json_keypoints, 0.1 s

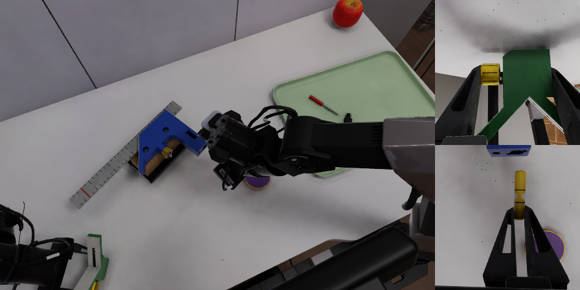R 304 -22 81, 45 22 -87, 41 -91 -1, 9. L 213 303 27, -32 -54 -78, 87 -50 -1, 62. Camera 91 90 687, 38 -17 -91, -40 -92 0
{"right": {"points": [250.9, -47.8, 185.5, 298.4, -8.7, 81.4, 310.4, -35.2, 81.0]}, "left": {"points": [251.4, 368.1, 120.5, 248.8, 283.1, 26.5, 177.8, 323.8, 27.2]}}

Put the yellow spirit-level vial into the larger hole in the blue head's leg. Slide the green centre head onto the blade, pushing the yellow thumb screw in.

{"right": {"points": [251.0, -47.7, 185.5, 300.3, -12.8, 81.4, 308.5, -31.0, 81.1]}, "left": {"points": [251.3, 369.3, 115.2, 244.5, 286.3, 21.9, 183.2, 320.9, 22.2]}}
